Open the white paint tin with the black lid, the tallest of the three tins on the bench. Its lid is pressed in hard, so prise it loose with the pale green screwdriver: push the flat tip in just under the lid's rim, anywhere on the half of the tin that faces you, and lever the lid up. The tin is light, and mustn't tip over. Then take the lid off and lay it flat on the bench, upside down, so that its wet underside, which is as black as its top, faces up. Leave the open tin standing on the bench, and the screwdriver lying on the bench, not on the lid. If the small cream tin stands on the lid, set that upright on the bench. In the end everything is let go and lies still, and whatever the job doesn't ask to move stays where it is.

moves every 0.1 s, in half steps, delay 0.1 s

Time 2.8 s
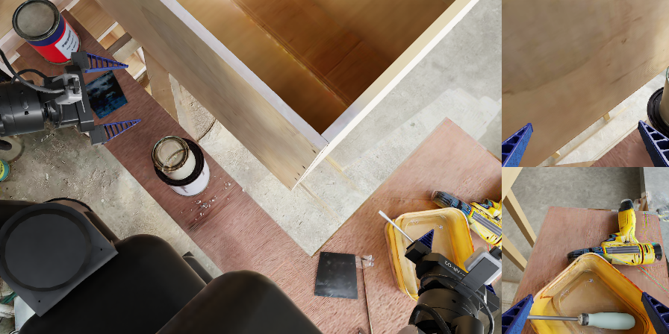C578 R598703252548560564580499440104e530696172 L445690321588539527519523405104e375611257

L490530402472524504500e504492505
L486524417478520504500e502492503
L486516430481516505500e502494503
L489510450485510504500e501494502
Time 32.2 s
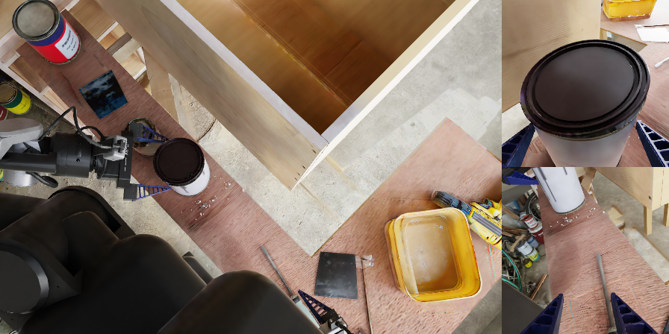C578 R518725230446538575584534542046e575646137 L458723295594534498498500400100e375639266

R422464583476516554493
R422462583477516556495
R424462582478516553493
R426464580478518553495
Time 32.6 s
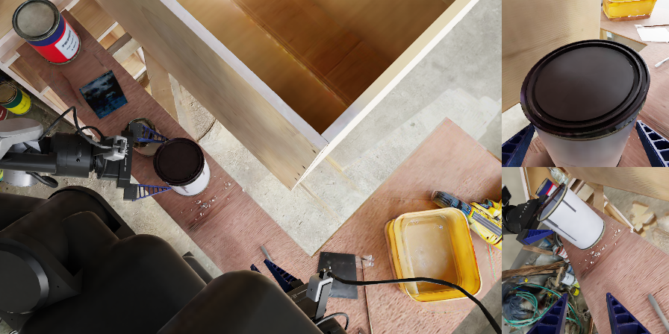C578 R502718247442530576566572522037e576658149 L458723295594534498498500400100e375639266

R425462583477518556493
R427466582474518555495
R430468582476518554493
R430468582476520554495
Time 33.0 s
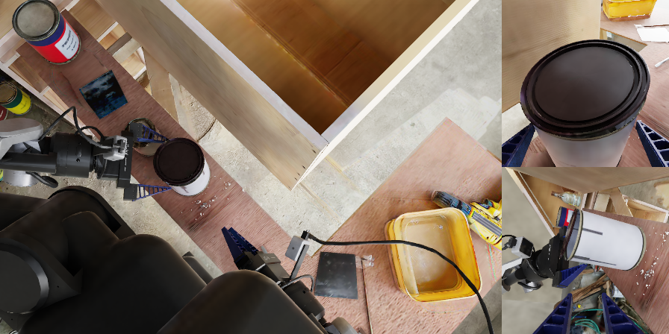C578 R486710264442520579533594501029e568674159 L458723295594534498498500400100e375639266

R441478574482516542495
R452484565486512531500
R468500550491506515500
R475506540
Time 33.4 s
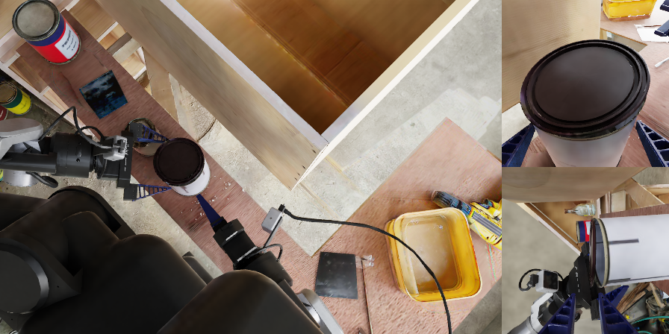C578 R474706278445514582506599487023e553688166 L458723295594534498498500400100e375639266

R489508521
R499504508
R504504502
hold
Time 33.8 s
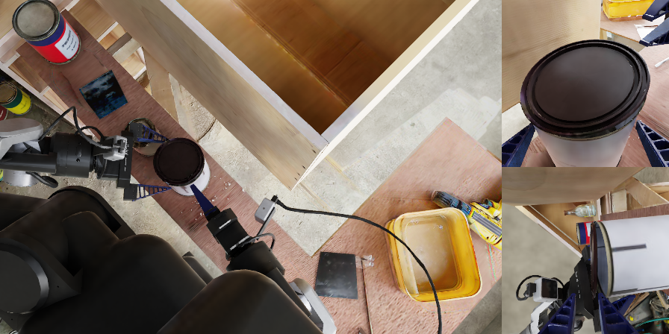C578 R472707282446515583505599486023e549690169 L458723295594534498498500400100e375639266

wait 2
R496504511
R489510521
R484508522
R485506519
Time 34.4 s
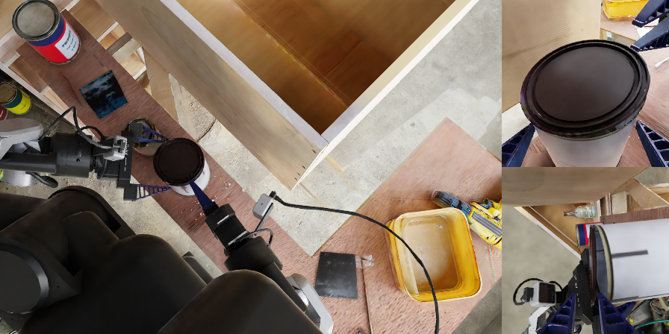C578 R471708285446514583505599486023e548691172 L458723295594534498498500400100e375639266

R486504518
R487506520
R491504512500500500477
R497502502500500500477
